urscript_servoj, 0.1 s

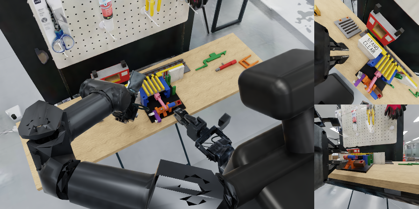R joints 1 -18 63 -96 -110 -46 14, 404 -1 166, 96 26 -5, -6 0 -100, 22. L joints -82 47 -103 -102 95 51 30, 477 189 192, 41 -7 -91, -65 -73 -24, 16. Camera -75 335 1080, 50 -26 -83, -45 -89 0
servoj([0.0108, -0.3207, 1.0989, -1.6672, -1.9217, -0.8080, 0.2490]) # right
rq_move(203) # right
servoj([-1.4228, 0.8285, -1.7902, -1.7858, 1.6608, 0.8923, 0.5323]) # left
rq_move(217) # left

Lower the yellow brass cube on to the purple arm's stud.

servoj([0.0108, -0.3202, 1.0971, -1.6643, -1.9217, -0.8136, 0.2492]) # right
rq_move(202) # right
servoj([-1.4453, 0.8552, -1.8045, -1.7781, 1.5185, 0.9546, 0.3799]) # left
